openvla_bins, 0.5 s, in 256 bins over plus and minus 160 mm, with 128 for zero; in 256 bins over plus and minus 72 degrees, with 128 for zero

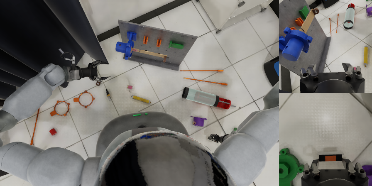R 483 295 1167, 0 18 98, -93 -36 7, 60. L -173 -128 1016, 74 -16 66, 2 98 22, 71. Camera 1268, 0 -18 -98

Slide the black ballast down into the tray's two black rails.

72 55 76 128 127 125 52 128 128 128 128 128 128 188
